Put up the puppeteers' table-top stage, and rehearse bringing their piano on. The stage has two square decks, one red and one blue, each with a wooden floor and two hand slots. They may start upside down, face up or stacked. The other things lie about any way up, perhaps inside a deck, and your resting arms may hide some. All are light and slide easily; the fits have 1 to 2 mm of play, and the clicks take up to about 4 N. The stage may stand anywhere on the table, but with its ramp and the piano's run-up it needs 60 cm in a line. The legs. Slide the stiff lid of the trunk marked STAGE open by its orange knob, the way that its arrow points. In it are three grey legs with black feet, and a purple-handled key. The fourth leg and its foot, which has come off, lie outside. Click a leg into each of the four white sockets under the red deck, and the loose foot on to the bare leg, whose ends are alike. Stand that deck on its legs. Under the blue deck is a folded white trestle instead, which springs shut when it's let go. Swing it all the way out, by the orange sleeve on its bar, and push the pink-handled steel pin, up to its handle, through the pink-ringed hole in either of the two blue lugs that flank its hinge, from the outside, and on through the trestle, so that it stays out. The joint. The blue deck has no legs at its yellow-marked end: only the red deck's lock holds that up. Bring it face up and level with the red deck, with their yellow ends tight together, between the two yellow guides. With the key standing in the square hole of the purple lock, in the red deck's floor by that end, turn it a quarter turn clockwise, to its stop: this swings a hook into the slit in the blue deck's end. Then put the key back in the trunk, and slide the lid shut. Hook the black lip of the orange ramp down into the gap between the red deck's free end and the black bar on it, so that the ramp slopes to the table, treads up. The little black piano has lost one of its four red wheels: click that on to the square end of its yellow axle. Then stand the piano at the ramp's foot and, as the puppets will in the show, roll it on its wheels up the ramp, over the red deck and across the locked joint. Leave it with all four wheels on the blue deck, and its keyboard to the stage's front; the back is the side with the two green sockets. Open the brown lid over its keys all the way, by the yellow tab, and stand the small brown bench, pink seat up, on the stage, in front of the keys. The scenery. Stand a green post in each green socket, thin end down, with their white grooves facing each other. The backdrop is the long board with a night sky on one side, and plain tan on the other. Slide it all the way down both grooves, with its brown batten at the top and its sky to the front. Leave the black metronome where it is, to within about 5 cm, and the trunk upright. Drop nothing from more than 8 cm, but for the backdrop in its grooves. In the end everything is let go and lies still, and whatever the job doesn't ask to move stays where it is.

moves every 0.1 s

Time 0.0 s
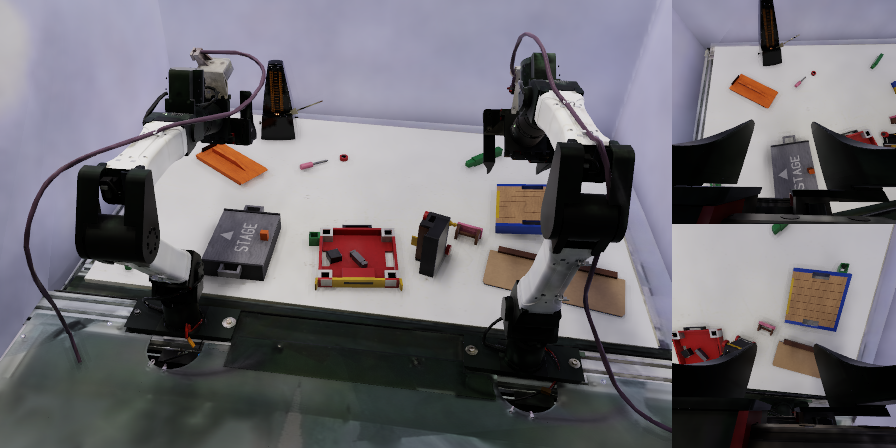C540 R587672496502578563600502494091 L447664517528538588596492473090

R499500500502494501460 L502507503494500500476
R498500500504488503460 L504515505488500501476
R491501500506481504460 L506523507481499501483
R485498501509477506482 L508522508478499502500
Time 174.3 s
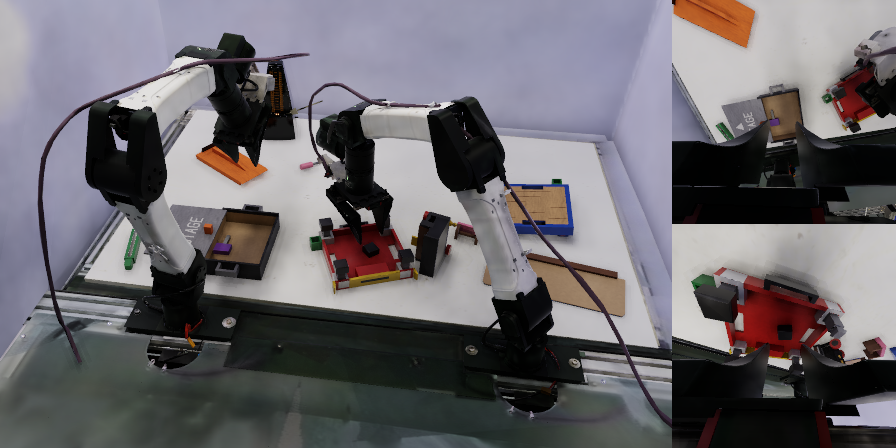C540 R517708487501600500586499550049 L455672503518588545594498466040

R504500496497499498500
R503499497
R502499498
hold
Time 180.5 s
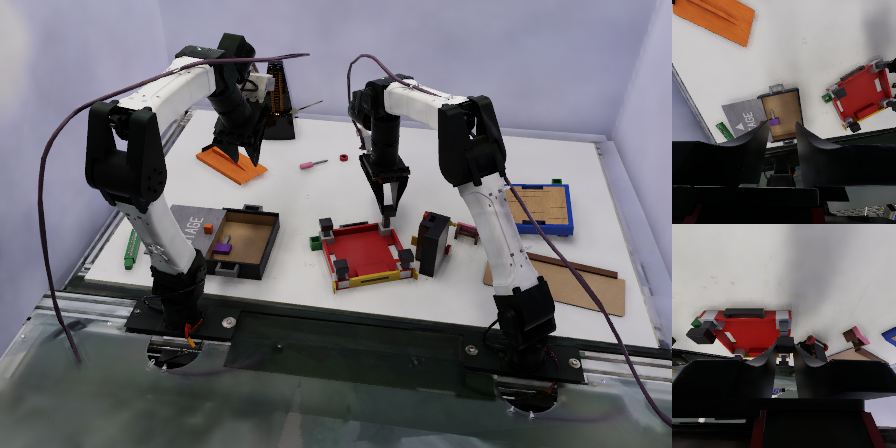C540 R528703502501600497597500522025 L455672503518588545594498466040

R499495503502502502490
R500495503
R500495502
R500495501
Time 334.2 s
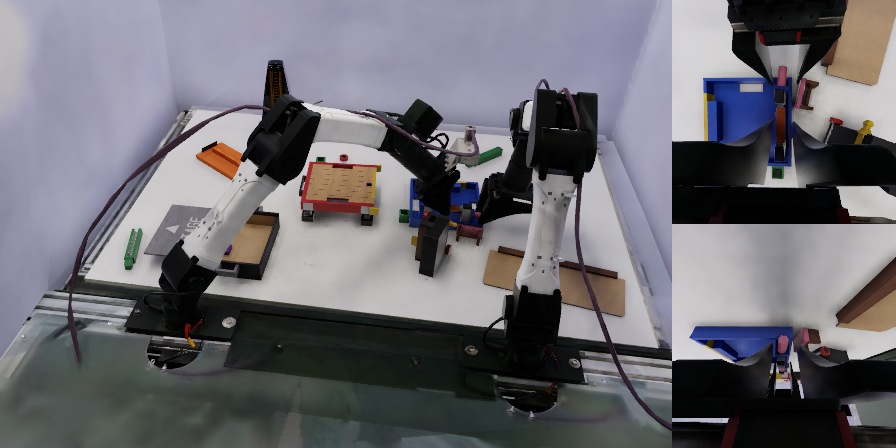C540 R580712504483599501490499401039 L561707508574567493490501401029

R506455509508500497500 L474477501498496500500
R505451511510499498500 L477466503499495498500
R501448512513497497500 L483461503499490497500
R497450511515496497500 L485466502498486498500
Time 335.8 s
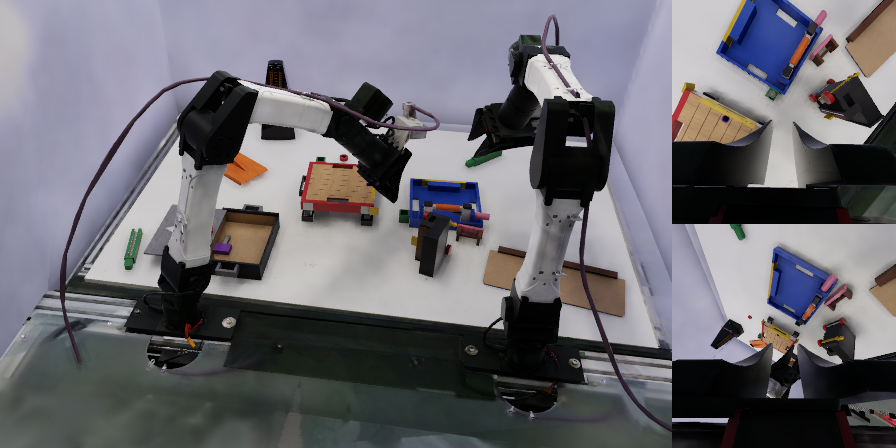C540 R572671510487590542514543411039 L530694504562575522543490410029

R476459517521483496500 L451478498498480499500
R481466516518486497500 L463484498498485500500
R480466516518486497500 L462488496497485500500
R478466515518485497500 L459490495497486501500
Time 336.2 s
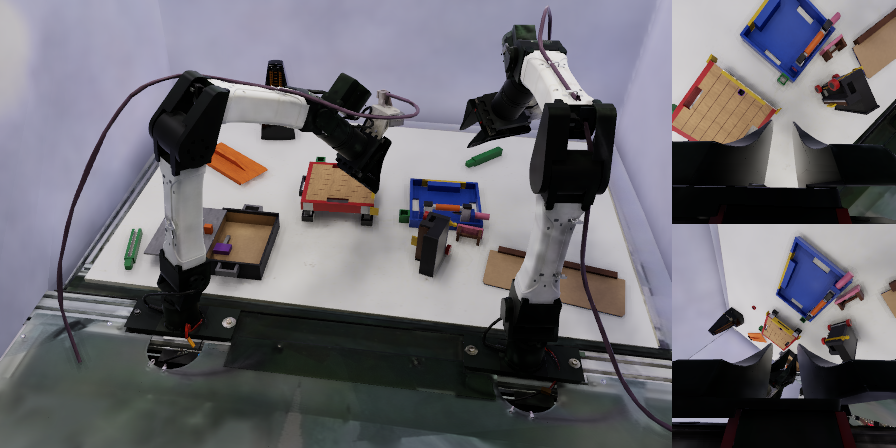C540 R567665511485585550526552419039 L518688503559575530555490417029

R474463515519483497500 L449492491496484502500
R478465514518485498500 L459490495497487501500
R478465514518485498500 L460488495498487501500
R476465513518484497500 L459491493497487501500
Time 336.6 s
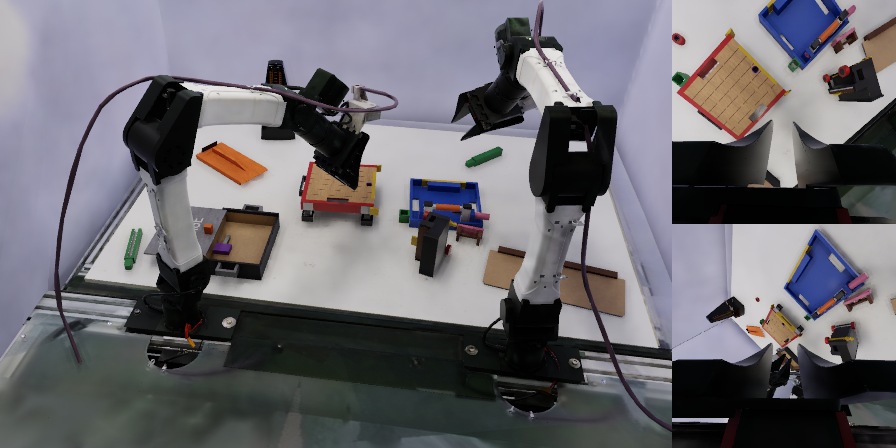C540 R563661512482582555536557426039 L507685502556575535563489423029

R471463513519482497500 L450494490495486503500
R475466513518485498500 L459495492496488502500
R475466513519485498500 L460492492497488502500
R475465512519484498500 L458495490496488502500
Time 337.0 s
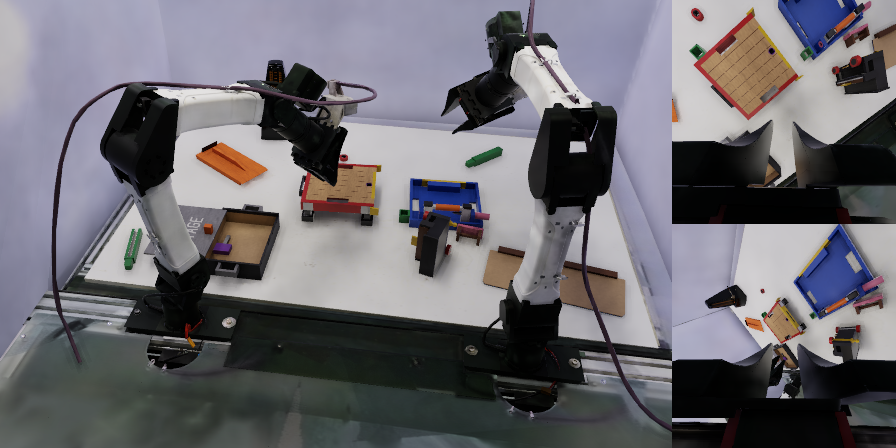C540 R558658513478578559546561436039 L495681500551577539570488430029

R471464512520482497500 L450497488495486503500
R475467511518485498500 L459497490496488502500
R474466511519484498500 L460496489496489502500
R473465510519484498500 L459498488496489503500
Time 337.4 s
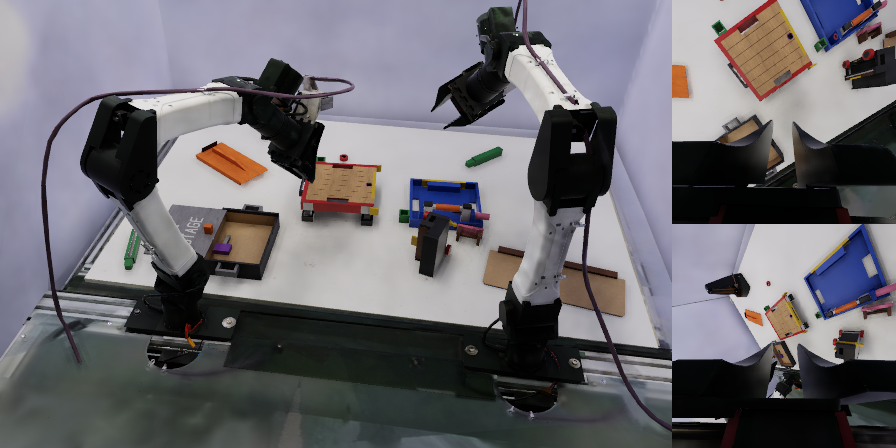C540 R553655513474574562554564446039 L484678498547578543577488437029

R469463510520482498500 L451499487495488503500
R472465510518484499500 L460499488495490503500
R472465510519484499500 L461498487495491502500
R472465510520484498500 L460499486495492503500
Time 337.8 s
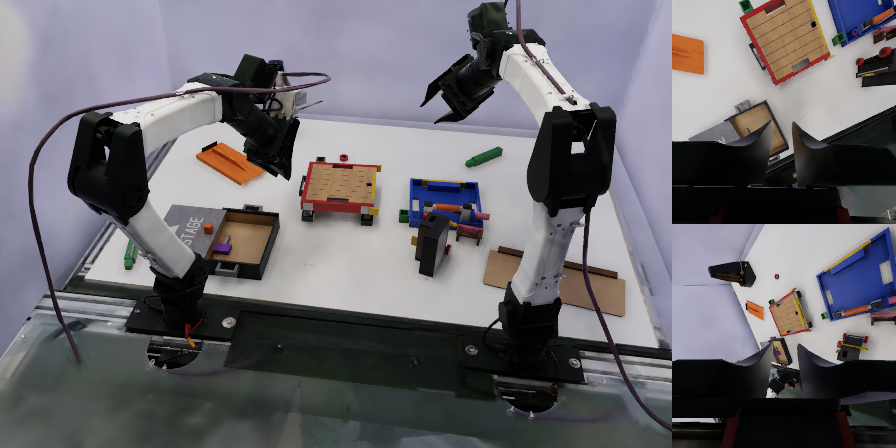C540 R547652513469570564562566457039 L472676496540579546584488447029

R468465509521482498500 L454498485495491503500
R472466509519484499500 L463498487496493502500
R471465508519484499500 L465498485496494502500
R470464508520484499500 L464498484495494502500
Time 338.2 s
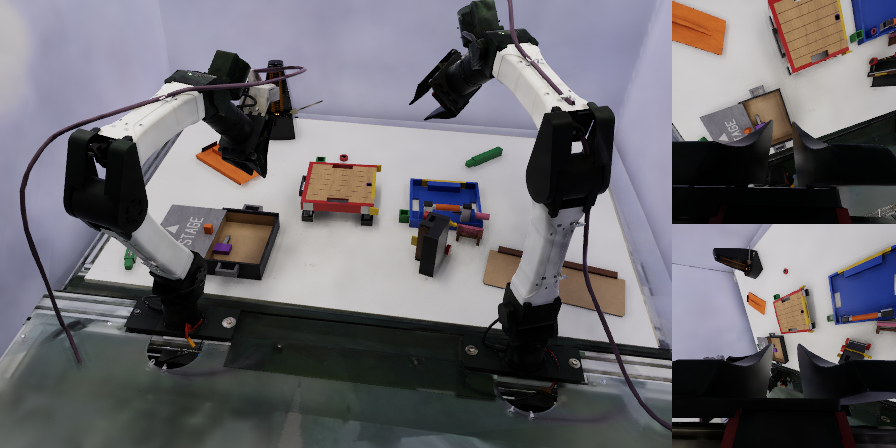C540 R542650513465567565568566468039 L461674495535580548589488455029

R466464507521482498500 L457496484494493502500
R471467508519484499500 L466495486496494502500
R471466508519484499500 L468492486497495501500
R470466508520484499500 L468489487498495501500
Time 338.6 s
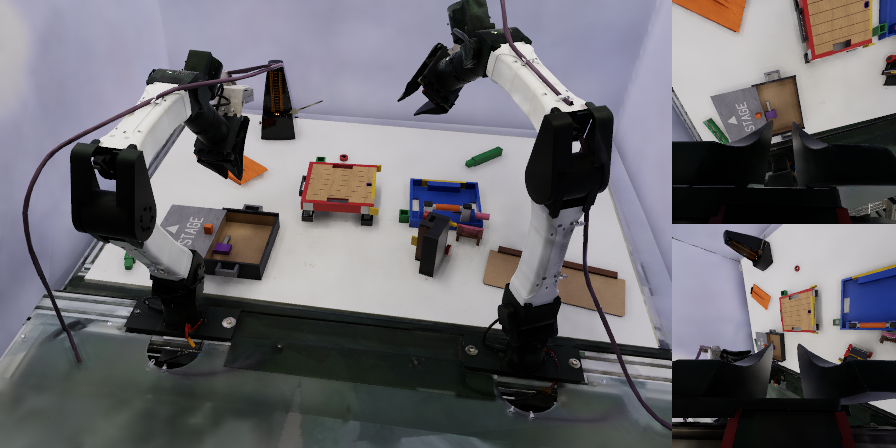C540 R536647513459563566573566481039 L450673492529583547593489464029

R464467506520482499500 L460486487498493501500
R468471507518484500500 L470488489499495501500
R468471507518484500500 L472489487498496501500
R468471508519484499500 L470490486497496501500
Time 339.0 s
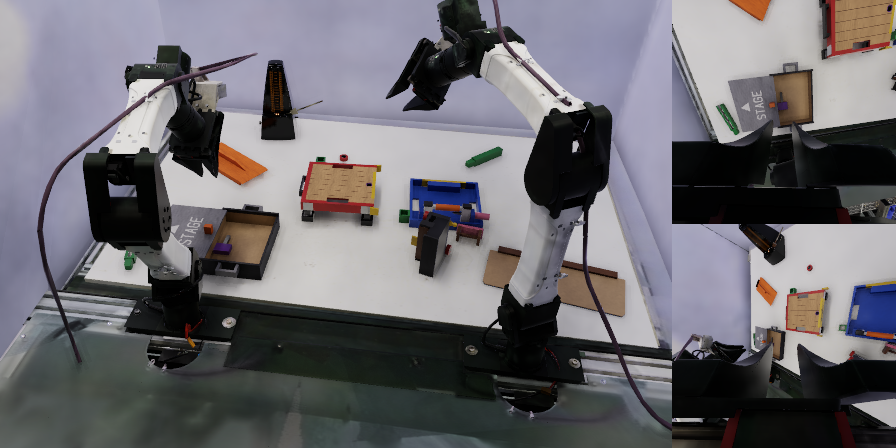C540 R530644512454559566576565495039 L438671490522584549596490474029

R463471506520482499500 L461488486497492501500
R467473507518484500500 L470490489497495500500
R466476507518484500500 L473492488496495500500
R465477508518484499500 L472493488495494500500
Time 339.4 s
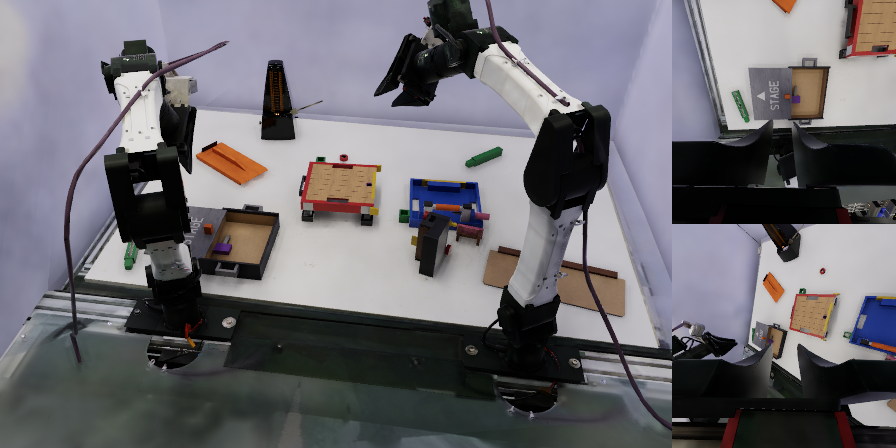C540 R524641510447554566578562512039 L425667487515586549599491486029

R460477507519483499500 L464490488496491500500
R465479507517485500500 L472492490497493500500
R463480506518484500500 L473492490496492500500
R460479505519482499500 L472492489495490500500
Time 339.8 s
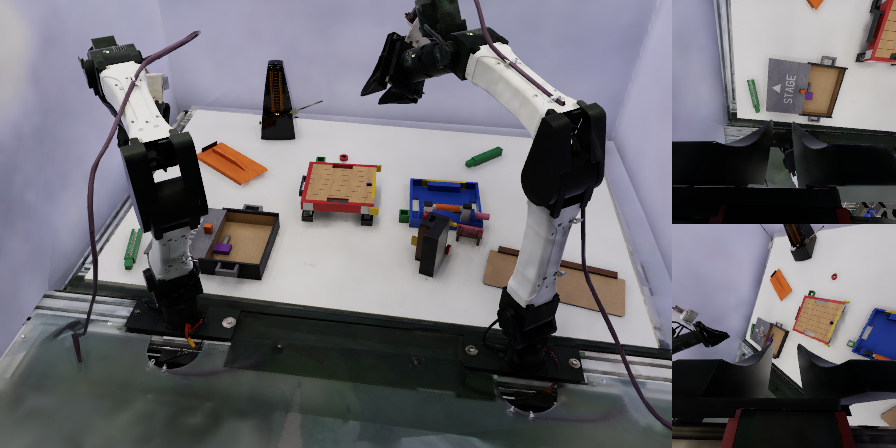C540 R517640509442550564578558526039 L414664485507587548600493499029

R458480504519482499500 L471491490496488500500
R450482501520479498500 L469492490495484501500
R447482500522477498500 L471493489494481501500
R442482497524476498500 L474494490494477502500
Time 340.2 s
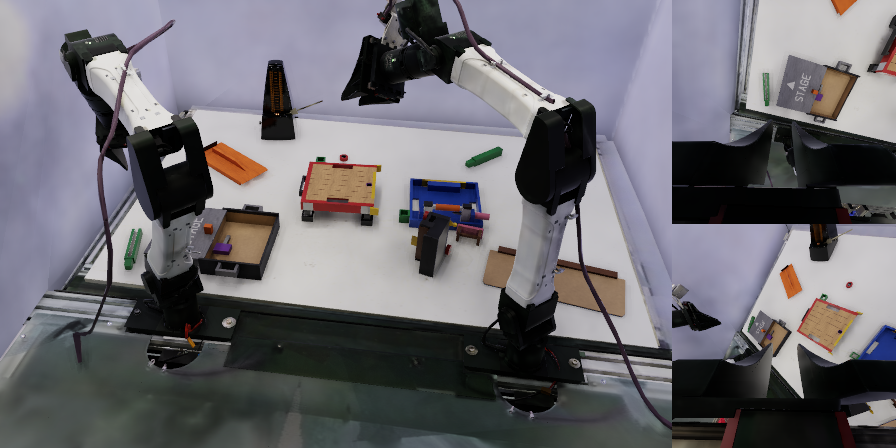C540 R506640507434547559575550544039 L404662483498589546599495514029

R439482496526475499500 L478495491493474502500
R451482499522480500500 L487498493494479501500
R452484498522480501500 L490498494495478502500
R451486497522480500500 L494499495495476502500
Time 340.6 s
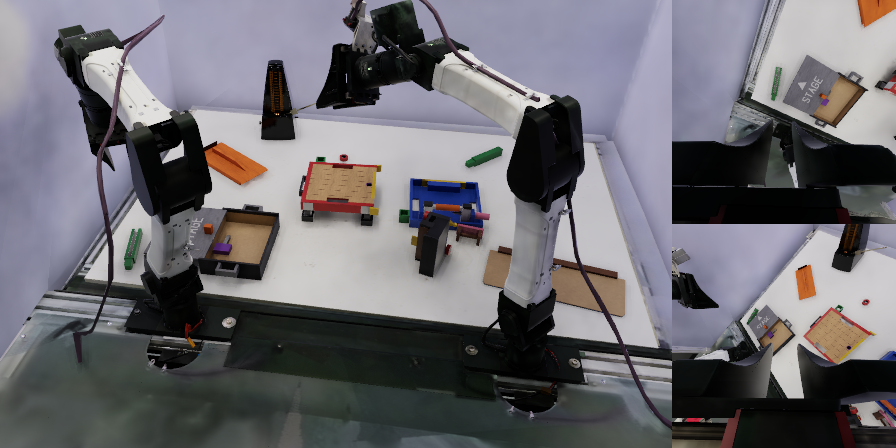C540 R495641504427544552568539562039 L400661481488591540594498533029

R454486498520482501500 L496499497496479502500
R448490494520480501500 L496498498497484501500
R447493493519480501500 L496498498499488501500
R450492494519481502500 L496498498499492501500
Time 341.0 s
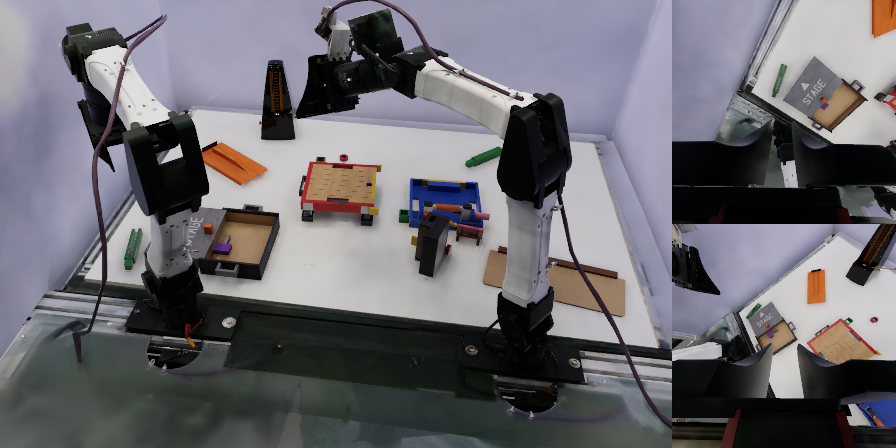C540 R484644501422542545559529575039 L400661481482592536590500544029

R448496491519481502500 L498498499499494500500
R448499490518481502500 L498498499500496500500
R447502489518481502500
R447509489517481501500
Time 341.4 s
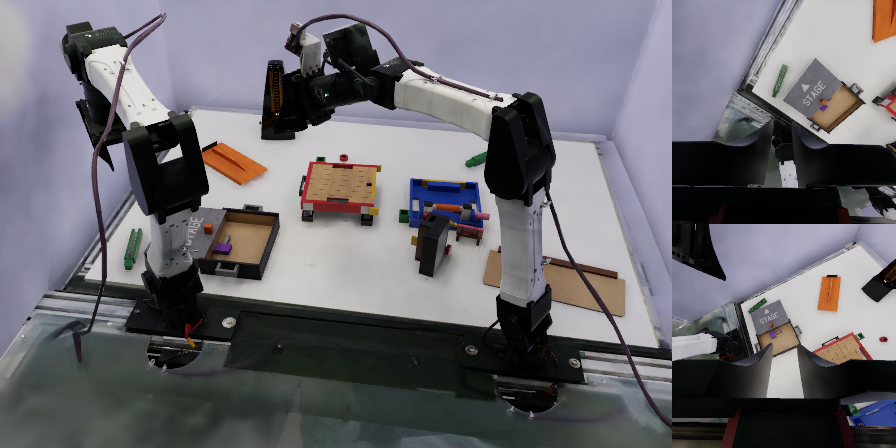C540 R473650496417542537548520585039 L399661481481591536588500547029

R449513489516482501500
R451514489515482501500
R461505493513486503500
R463509492511486503500
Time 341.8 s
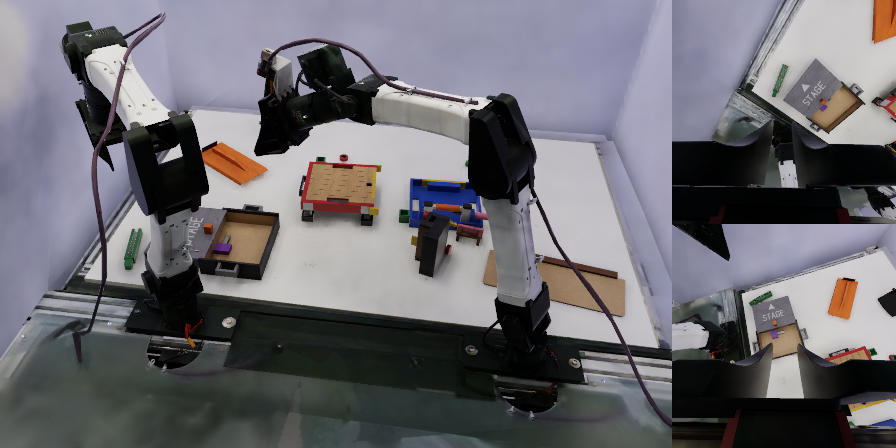C540 R464658493416545530539511592039 L399660481481591536588500548029

R463513492510487503500
R459520490510486502500
R464518491508487502500
R467524490506488500500
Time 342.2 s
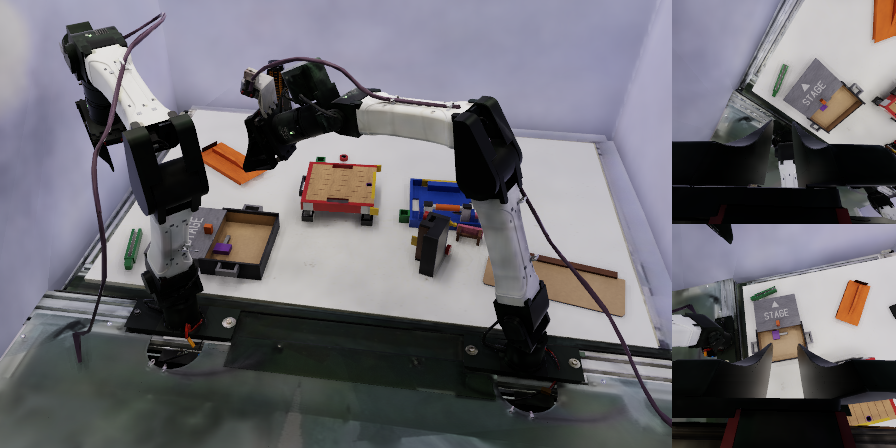C540 R458665491415546526532507594039 L399660481481592535588500548029

R469525491506488500500
R468529490506488500500
R470523491505489502500
R472527490504490501500
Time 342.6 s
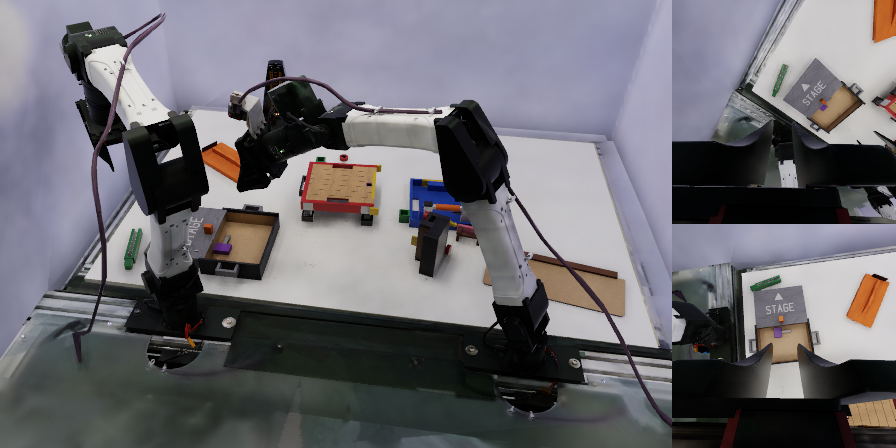C540 R454675488417551521527505596039 L399660481481592535588500548029

R475529491503490501500
R475537491503490500500
R478533491502491500500
R481539490501491498500
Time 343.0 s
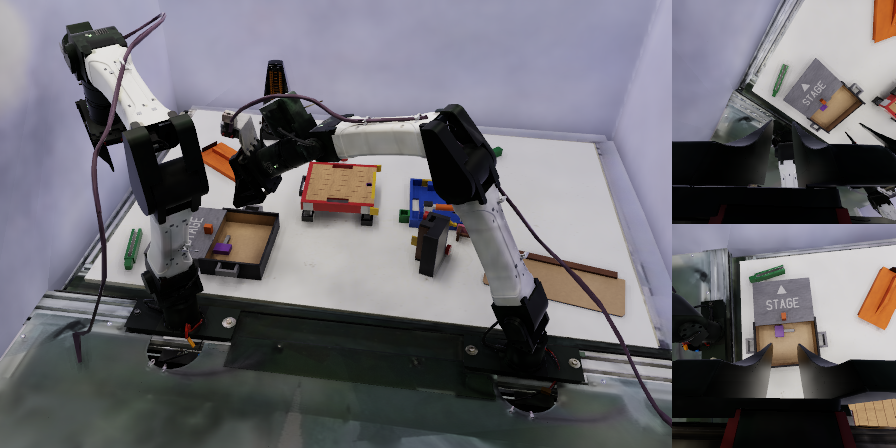C540 R451685487419555517524504597039 L399660481481592535588500548029

R482540489500491498500
R483541490500491498500
R483536490500492499500
R485534490499492499500
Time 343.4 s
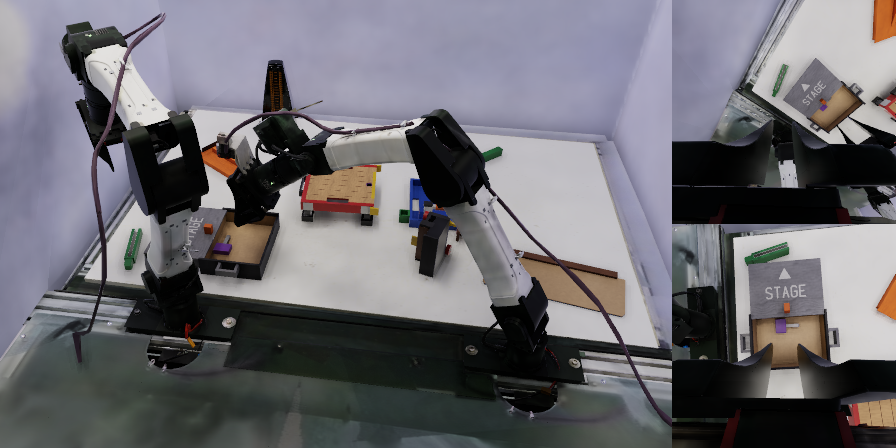C540 R451695486422561514522505598039 L399660481481592535588500548029

R486529490499493500500
R487525491500493501500
R487524491500493501500
R487522491500493502500
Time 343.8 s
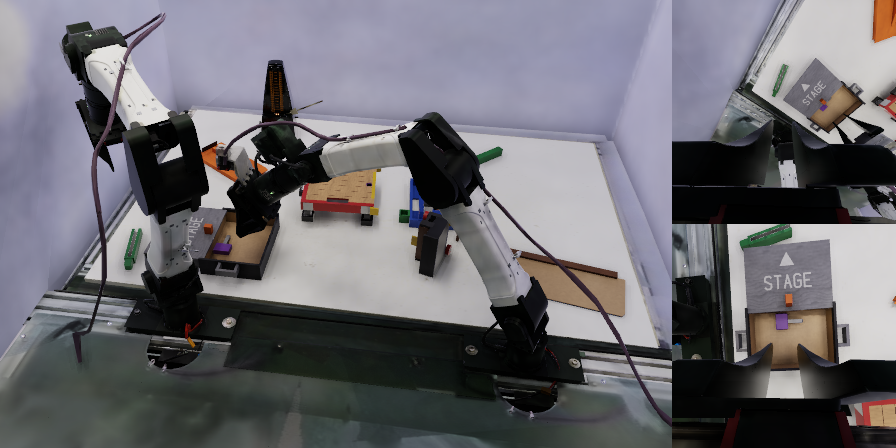C540 R451701485424564512521506598039 L399660481481592535588500548029

R486520492500493502500
R486518491500494502500
R486516492500494503500
R486516492500494503500
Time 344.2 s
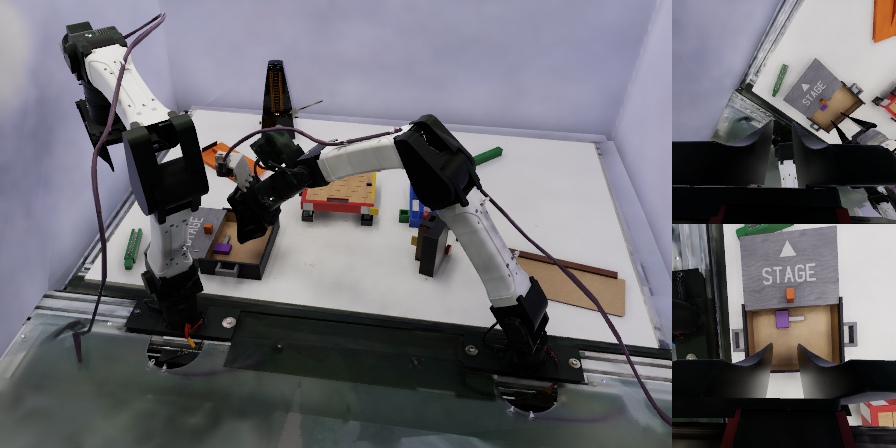C540 R451705484425566511521507598039 L399660481481592535588500548029

R487516492500494503500
R487515492500494503500
R487512492500494503500
R486509493501494504500
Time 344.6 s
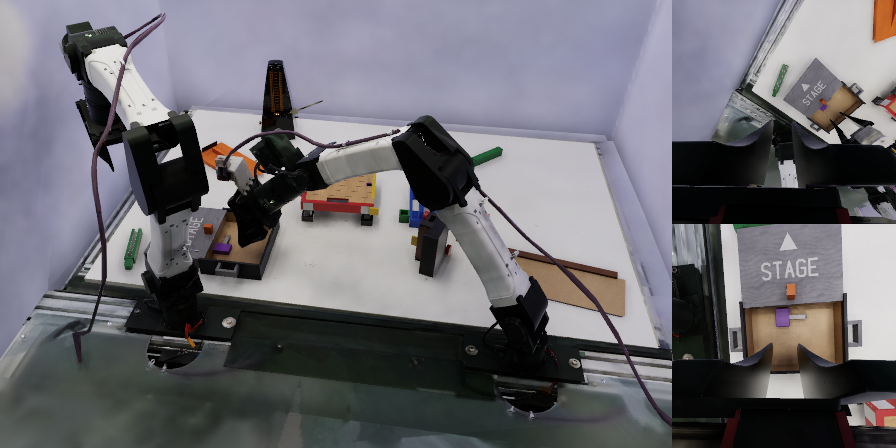C540 R452707484426567511521507597039 L399660481481592535588500548029

R486508493501494504500
R486508493501494504500
R486508493501494504500
R488507493501494503500
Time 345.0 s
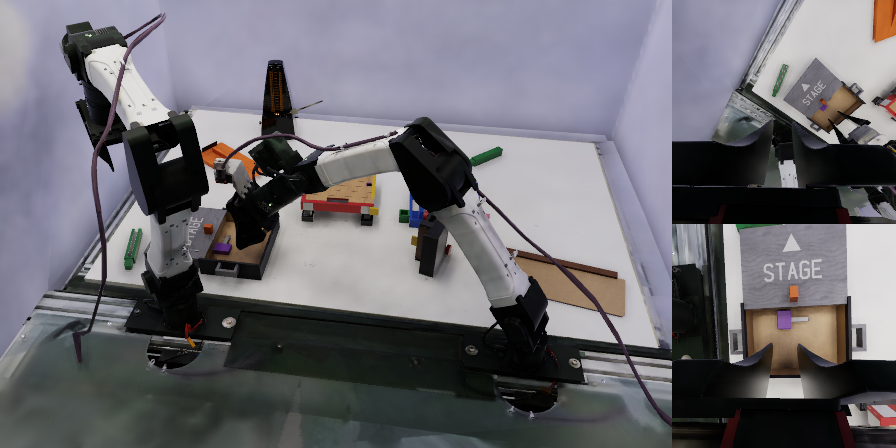C540 R450709483425566509519507598039 L399660481481592535588500548029

R491503495501496503500
R494498498501497502500
R497495502
R499496502
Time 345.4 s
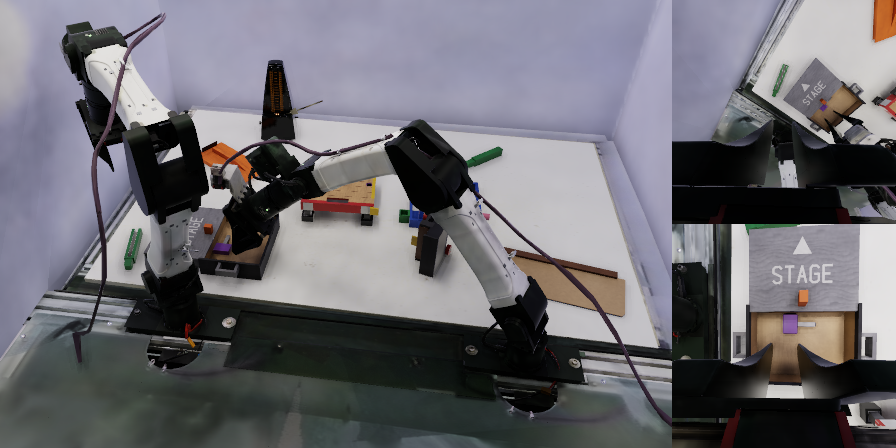C540 R448709482424564507515507599039 L399660481481592535588500548029

R500497503
R500497503
R500497503
R500497502
R500497502
R500498501
R499497502
R499498501
hold
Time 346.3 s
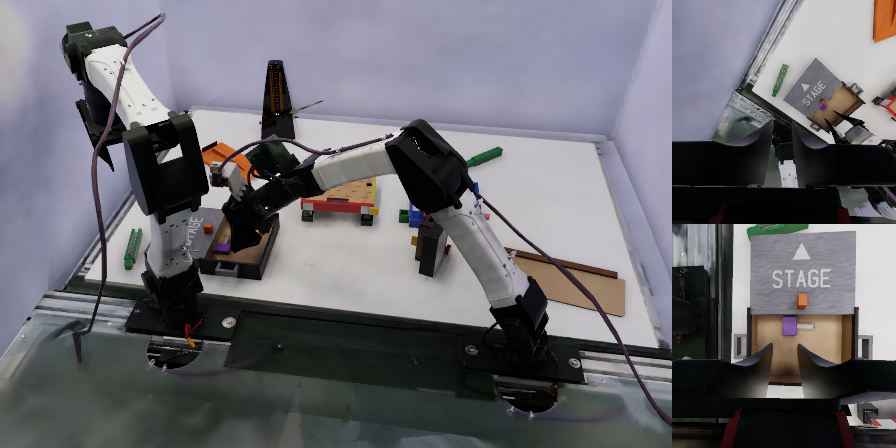C540 R447708482423563507514507599039 L399660481481592535588500548029

R502502500
R503504499
R502503499
R503504501
R504505505499502499500
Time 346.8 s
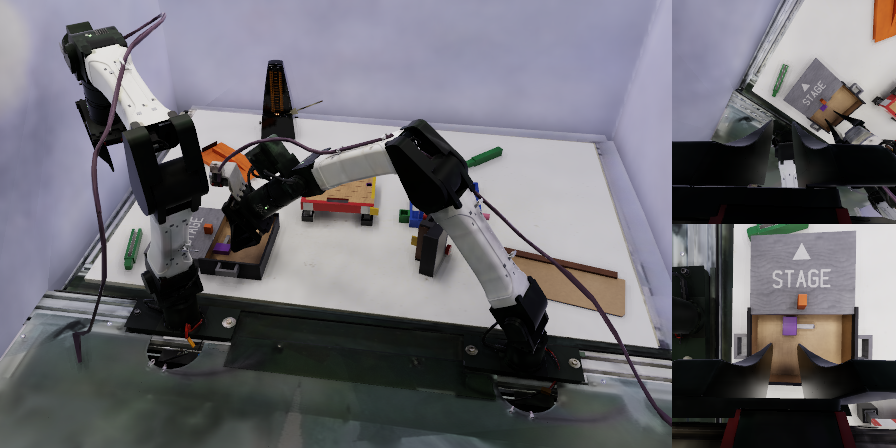C540 R447708482423564507514507599039 L399660481481592535588500548029

R503504506
R503505507
R503506508
R503503508
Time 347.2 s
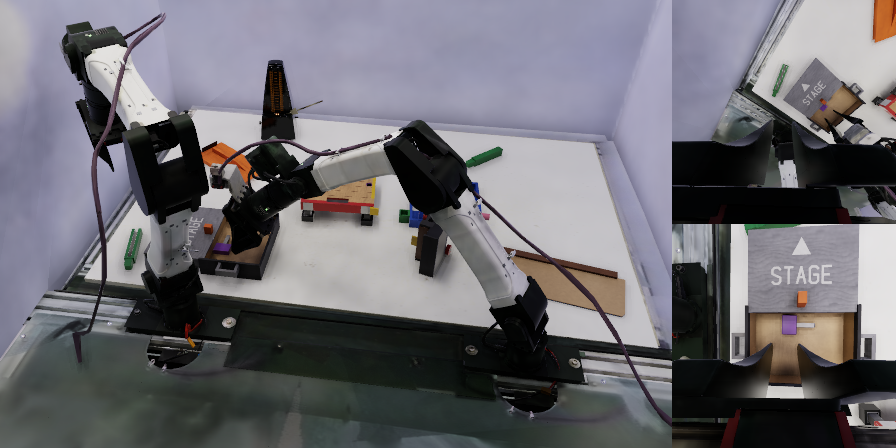C540 R448710482424564507515507599039 L399660481481592535588500548029

R503501507
R501499506
R501499505
R501498505
R501498505
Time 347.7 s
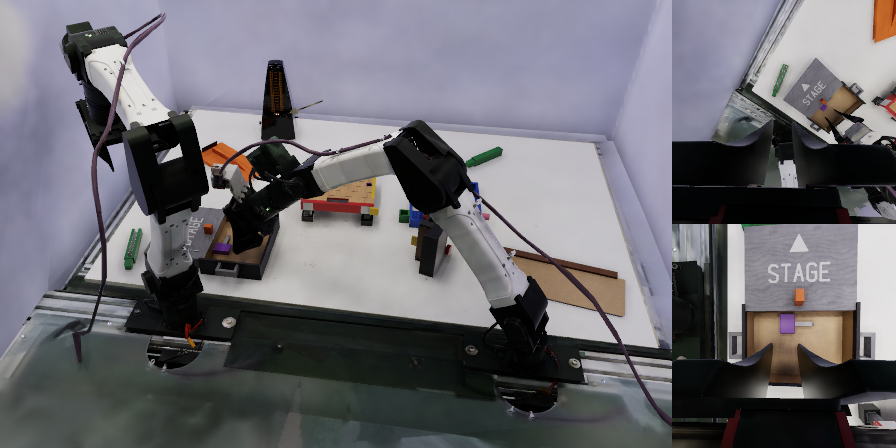C540 R448710483424565507515507599039 L399660481481592535588500548029

R501499504
R500499503
R499498502
R498499500
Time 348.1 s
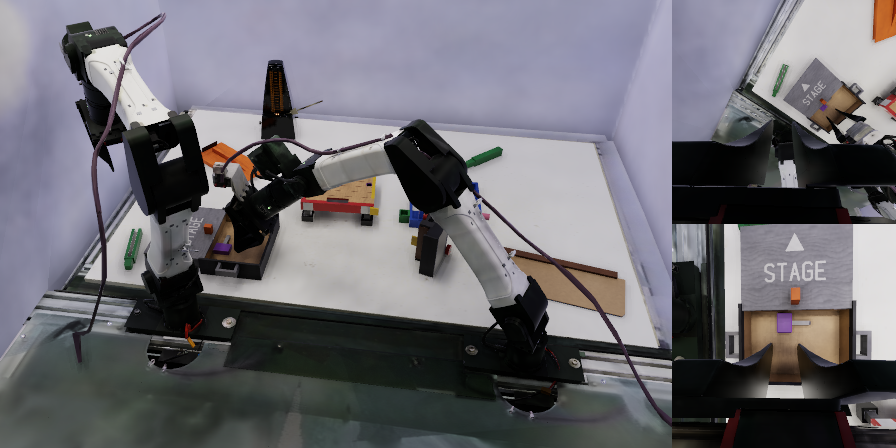C540 R449710484424564508516507598039 L399660481481592535588500548029

R498499500
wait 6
R498499497
R497499495
R497499495
R498500497
R499499498
R499499498
R498499498
R498499498
R499500498
R499500498
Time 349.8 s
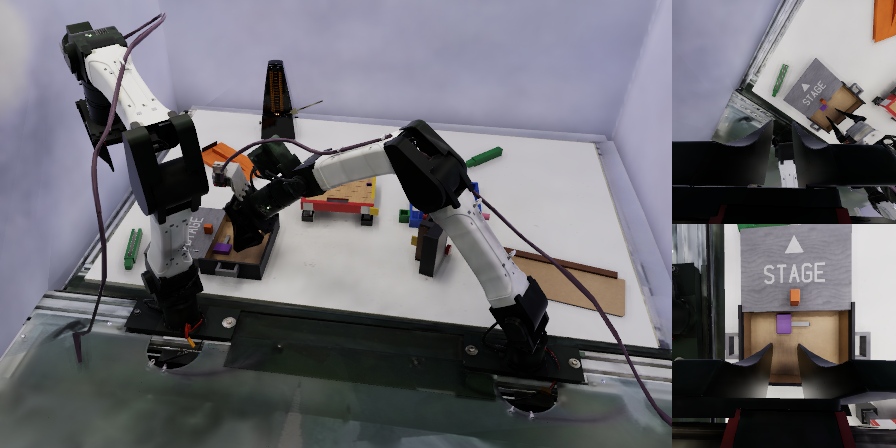C540 R448710484424564508516507598039 L399660481481592535588500548029

R499500498
R500501497
R501501498
hold
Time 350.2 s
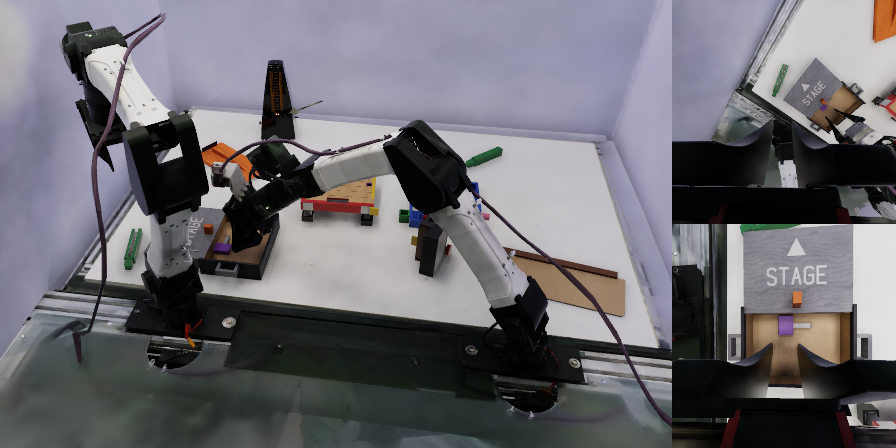C540 R448710484423564507516507598039 L399660481481592535588500548029

R502501500
R502501501
R502501501
R499504501500500498500
R496507502
R493509502
R491510502
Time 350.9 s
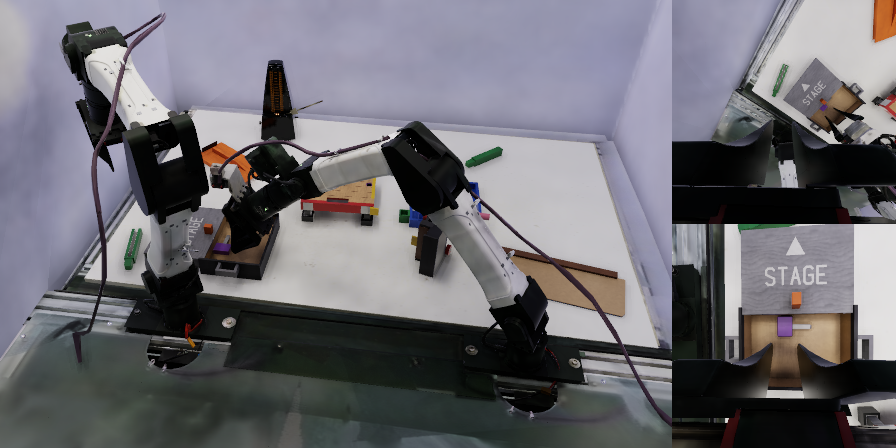C540 R447711484424564508516507598039 L399660481481592535588500548029

R492509501
R492506500
R491504501
R490504502
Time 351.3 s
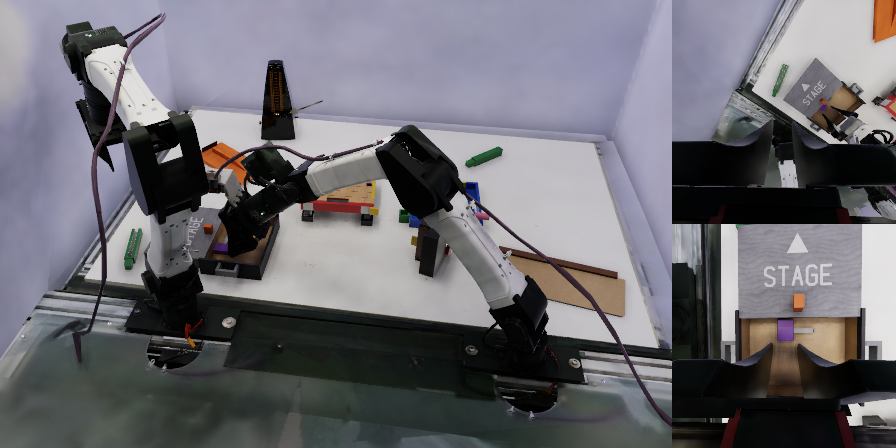C540 R445714484424565508516507598039 L399660481481592535588500548029

R492504502
R495504501
R498502501
R498500501
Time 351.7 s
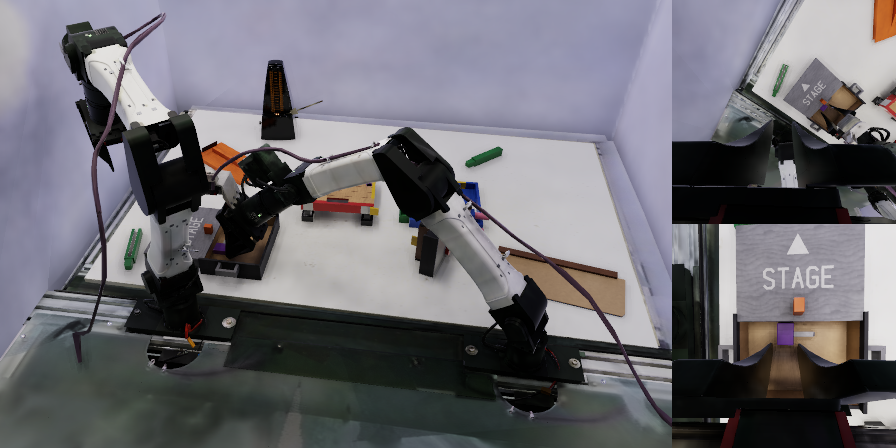C540 R444715484424564508516507599039 L399660481481592535588500548029

R498499501
hold
R500502499
R501504498
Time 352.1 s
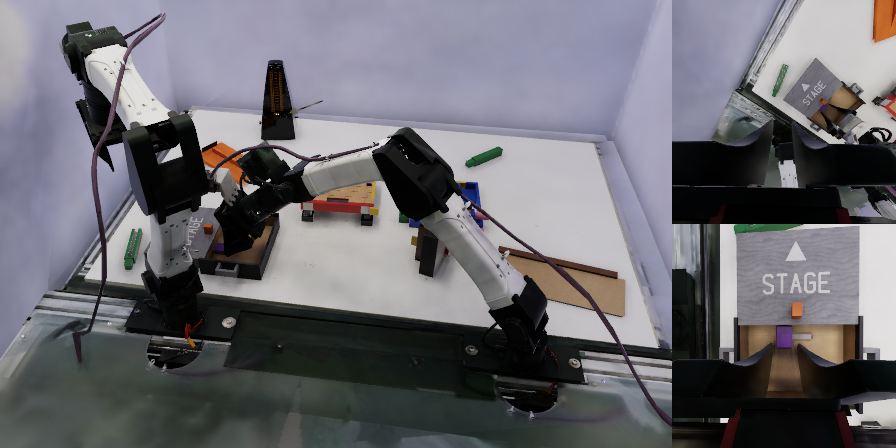C540 R443714485424564508516507599039 L399660481481592535588500548029

R501504498
R501502499
hold
R500499501500500501470
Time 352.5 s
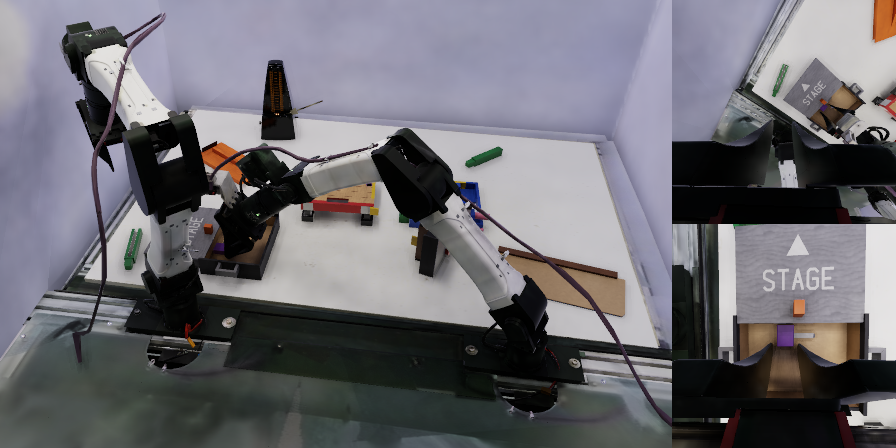C540 R443715484425565507516507598034 L399660481481592535588500548029

R500499501500500501470
R500499500500500501479
R500499500500500501485
R500499500500500501485
R500499501500500501485
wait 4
R503497498 L502504512503505500500
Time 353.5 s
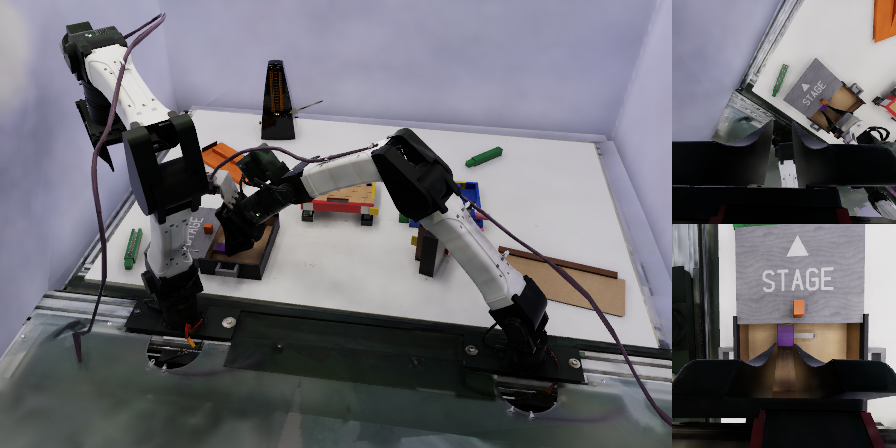C540 R443715484424565508516507598025 L399660481481592535588500548029

R506495495 L503508525505509500500
R509492493 L505513538509514500500
R512490491 L509518547511518499500
R513490491 L509517543510517499500
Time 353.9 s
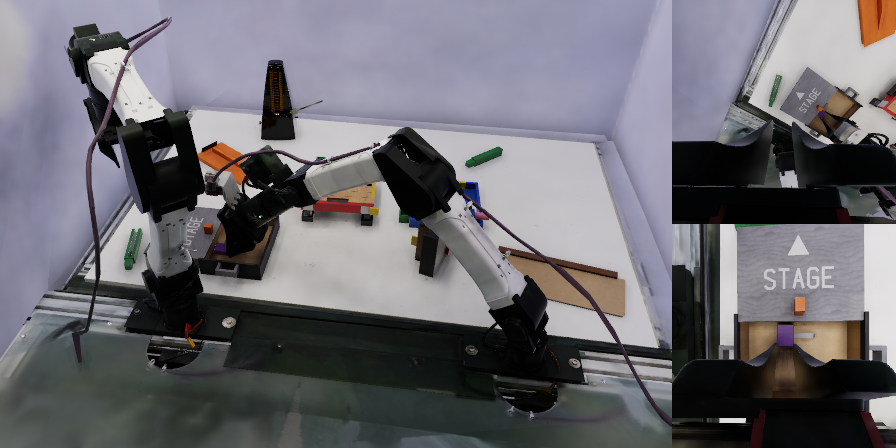C540 R444715484423564508516507598025 L400664489484589542592498538029

R511483492 L512514546512518499500
R508475494 L514513548514520500500
R507473495 L514512541512518499500
R507460496496500499490 L517513542513519499500
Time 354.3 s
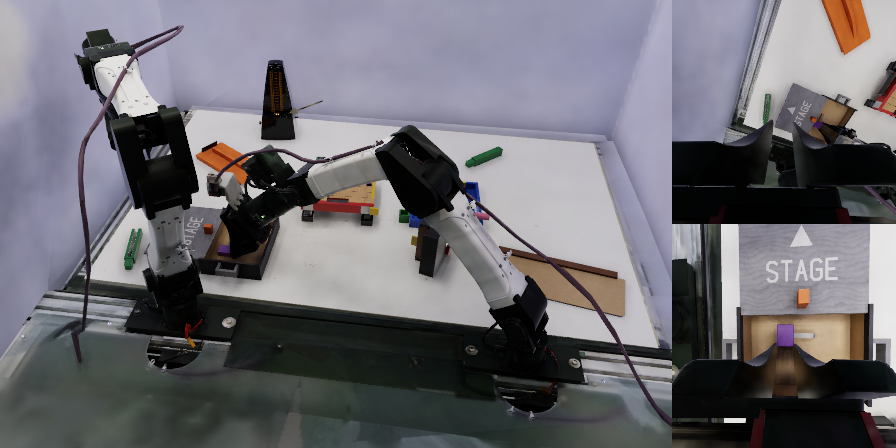C540 R446715482425566507516508598025 L403667500492585552597495523029

R506446499493501501490 L520512544514520499500
R504444500494501502490 L519511537512518499500
R511438500490501504490 L521510536512518499500
R524438502487501503490 L521509535513518500500
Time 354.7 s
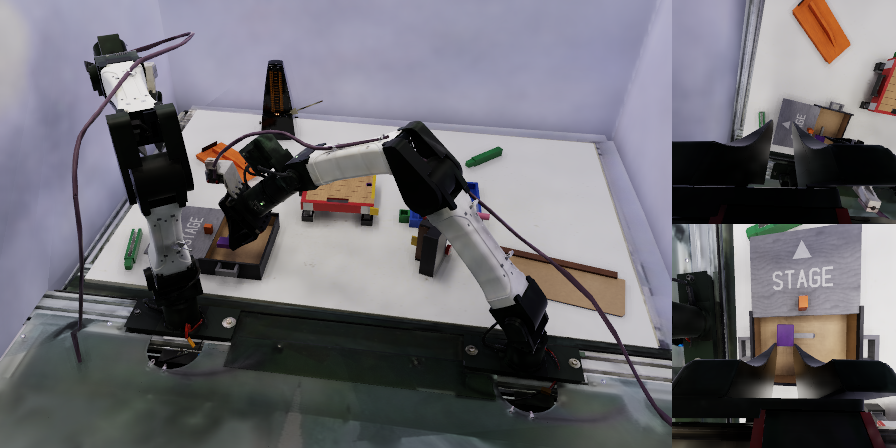C540 R446708482425567504517513598025 L406670508500580559599493510029

R530441502484501503490 L523510533513518499500
R538447503484501503490 L526510532513519499500
R543453500485500503490 L526509530513518499500
R547460496486498503490 L528508530513519499500
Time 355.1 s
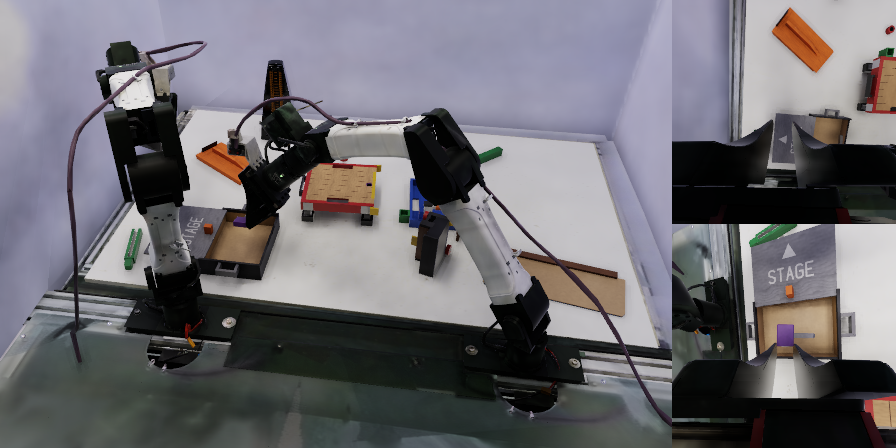C540 R457696486424565497521528594025 L413674516510574567599493493029

R537471492489497502490 L522505523510515499500
R539479490489497501490 L523505522510515499500
R541484490489497500490 L525506520511515499500
R549485490487497500490 L531509521511518499500
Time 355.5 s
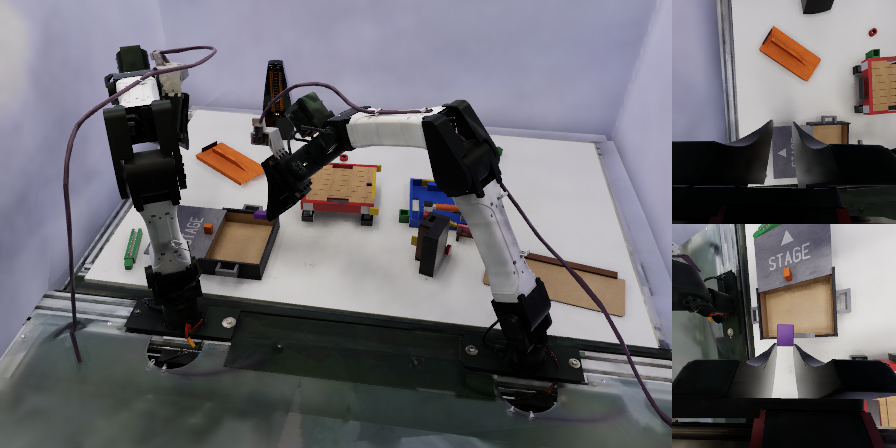C540 R468694486424564491522538590025 L418675522518568571598494480029

R539482493491497501490 L525507516509515499500
R540480495492497502490 L525505516510515499500
R541481492492496502490 L527505515511515499500
R548484490490496502490 L533507516512518499500
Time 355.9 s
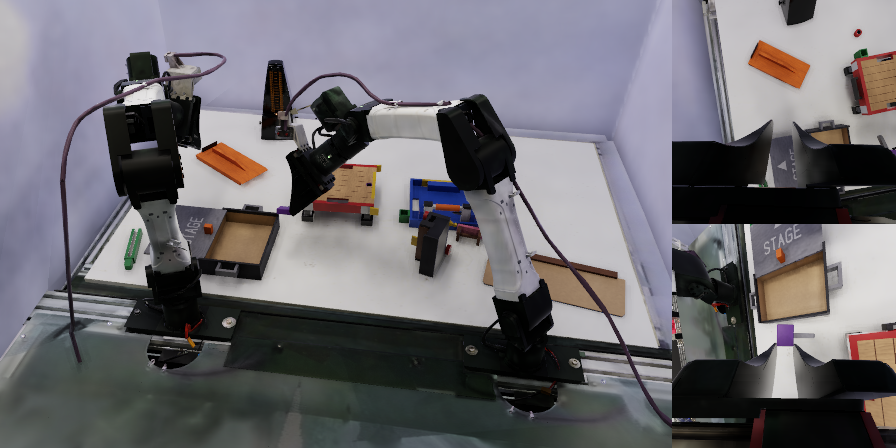C540 R478692489424564489523544587025 L423677525525564573596496471029

R539485490492496502490 L528506513509515498500
R541485492491496502490 L527505512510515498500
R541485490490496503490 L528504511511515499500
R548486488488495503490 L534506510512518499500
